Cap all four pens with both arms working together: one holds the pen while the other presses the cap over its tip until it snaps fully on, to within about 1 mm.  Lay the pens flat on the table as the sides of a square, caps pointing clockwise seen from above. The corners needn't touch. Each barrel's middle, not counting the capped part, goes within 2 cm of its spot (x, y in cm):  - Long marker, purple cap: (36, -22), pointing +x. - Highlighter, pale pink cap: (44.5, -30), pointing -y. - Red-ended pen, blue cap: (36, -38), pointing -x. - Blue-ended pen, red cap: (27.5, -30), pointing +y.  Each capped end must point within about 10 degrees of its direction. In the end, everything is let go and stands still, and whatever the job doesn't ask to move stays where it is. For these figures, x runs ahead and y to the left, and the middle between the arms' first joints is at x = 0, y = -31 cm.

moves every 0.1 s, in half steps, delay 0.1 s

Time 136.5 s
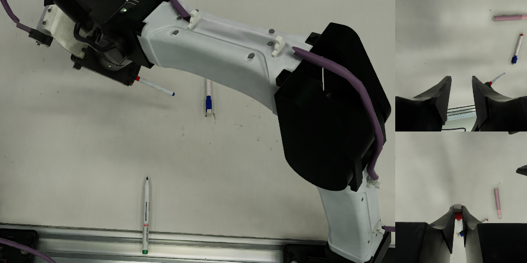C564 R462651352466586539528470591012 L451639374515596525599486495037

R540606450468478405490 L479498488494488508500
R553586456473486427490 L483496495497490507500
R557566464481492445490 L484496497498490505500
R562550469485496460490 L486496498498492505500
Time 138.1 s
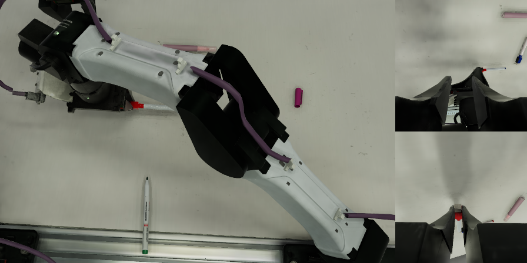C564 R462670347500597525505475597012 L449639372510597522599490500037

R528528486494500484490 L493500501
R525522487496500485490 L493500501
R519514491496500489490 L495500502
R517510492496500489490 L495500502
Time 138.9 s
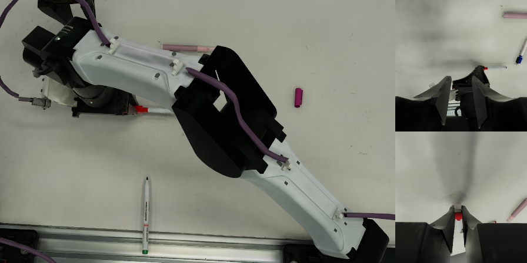C564 R464673346504597524504476597012 L448639372510597522599490501037

R514504493497500492490
R514504493497500492490
R514504493497500492490
R512504492497500492490
R512504492497500492490
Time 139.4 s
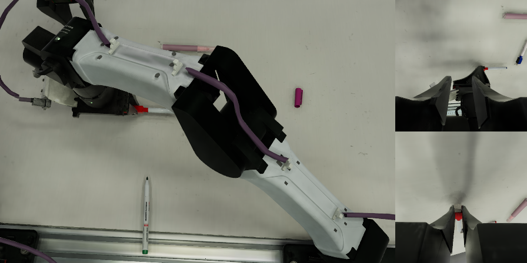C564 R465673346504597523504476597012 L448639372510597522599490501037

R511504494498502495490
R509502495
R508502497
R507502494
R507502494
R509504495
R509506495
R509506495
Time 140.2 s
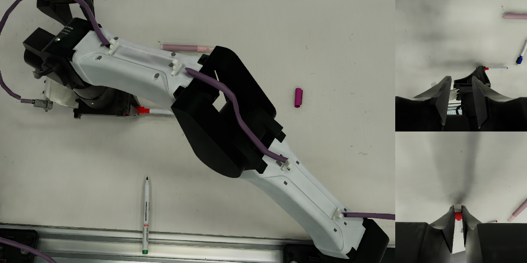C564 R465674346506597523503477597012 L448639372510597522599490501037

R506506496
R503504497
R503504497
R503502497501500498529
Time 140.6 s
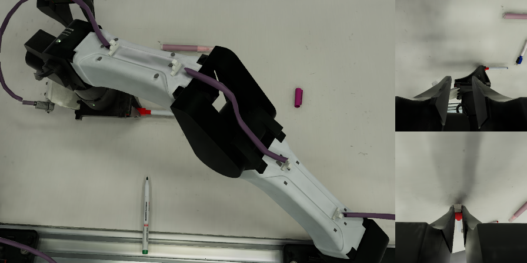C564 R466674346506597522503477597012 L448639372510597522599490501037

R503502497501500498529
R503502497499500497526
R503502497
hold
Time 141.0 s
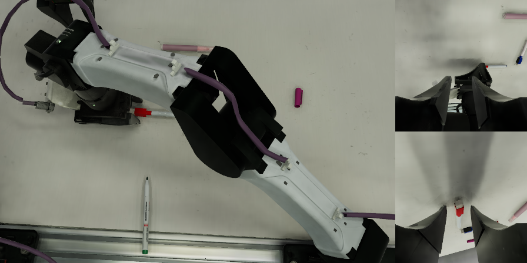C564 R466674346506597522503477597040 L448639372510597522599490501037

R503500497
hold
R502482495 L480500500501500503500
R501464492 L462500501
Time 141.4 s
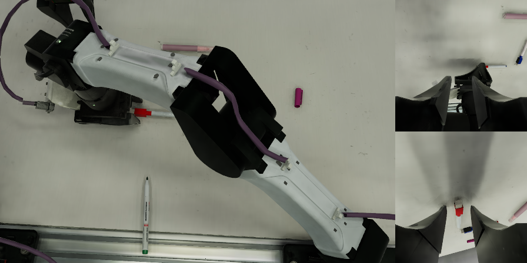C564 R466674346506597522503477597040 L448639372510597522599490501037

R502444490 L443500501502500505500
R501430487 L428500499502500505500
R515420481500504500500 L439496495504504506500
R529414474498508499500 L453486497507506503500
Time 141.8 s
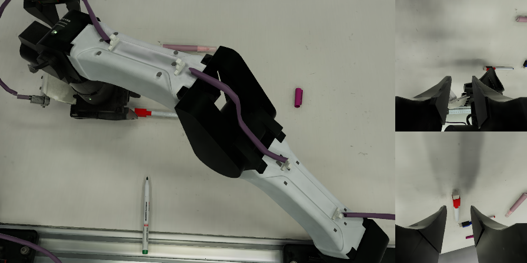C564 R465669346506597523503477597040 L440641373507598520600492505037

R577426484497536507500 L475482498510508502500
R616430499497562516500 L488484497509508500500
R646446512496584524500 L495488496507506499500
R648460535499598532500 L497488497507506499500
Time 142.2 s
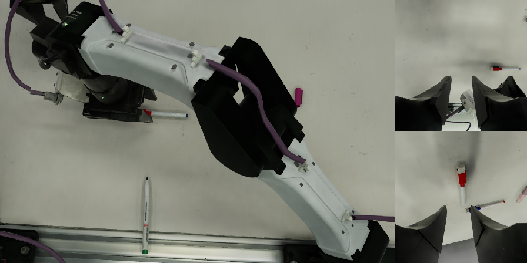C564 R477663342512598518516481597040 L436640373506598521600493504037

R637480541501602533500 L499488497507504499500
R628494533499600532500 L499488497507504499500
R620498525498598530500 L496488498507504499500
R620496525498598530500 L497488497507504499500
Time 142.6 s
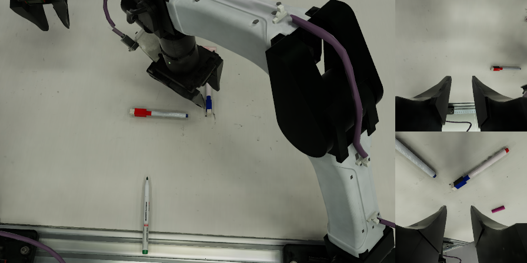C564 R501662348511599512557483581040 L436641373506598521600494504037

R621494528497600527500 L497488497507504499500
R625492529498600525500 L497488497507504499500
R626496527497598521500 L499486497507504499500
R625498523495598517500 L498486499507504499500
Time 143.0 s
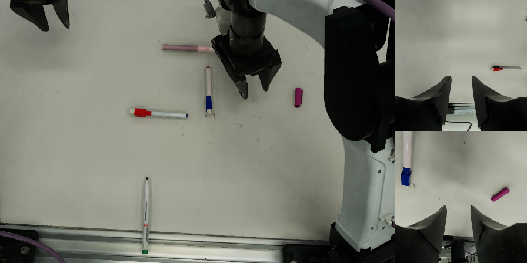C564 R527664354507600504592492538040 L436641373506598521600494504037

R612500519495588515500 L498486499505504498500
R597502517496580514500 L498490499504504500500
R558514506495556511500 L498492499
R526524501496536509500 L500492500
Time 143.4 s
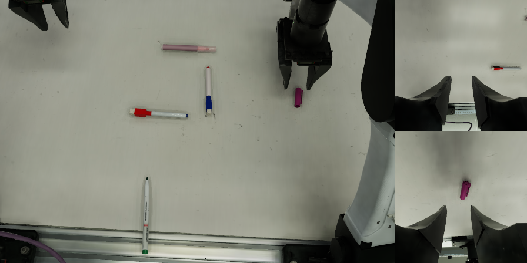C564 R549665358504600500600496494040 L436640373506597522600493503037

R497524497497518507500 L500492500
R485522493495508506500 L500492500
R488514492495506506500 L500492500
R487508494497504507500 L500492500
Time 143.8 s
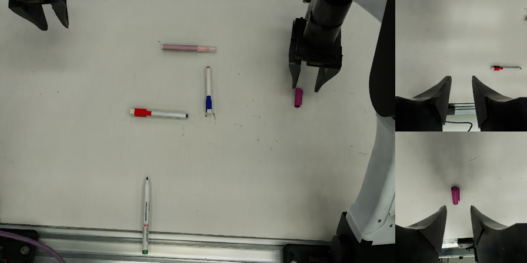C564 R552667359503600500599497484040 L436640373506597522600493503037

R487506494498504505500 L500492500
R490506493498504505500 L500492500
R491506491496504505500 L500496500
R491506491496504505500
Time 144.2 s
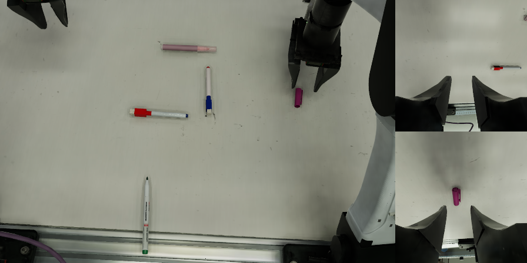C564 R551668359502600500599498484040 L435639373506597523600493502037

R491504491496504505500
R491504491496504505500 L501504498
R491504491496504505500 L501504498
R491504491496504505500 L501504498
R491504491496504505500 L501504498
R491504491496502505500 L501504498
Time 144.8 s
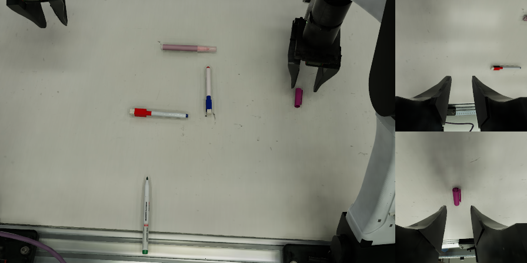C564 R551668359502600500599498483040 L435638373506597524600493502037

R493504490
R495504491
R497504492
R499504493
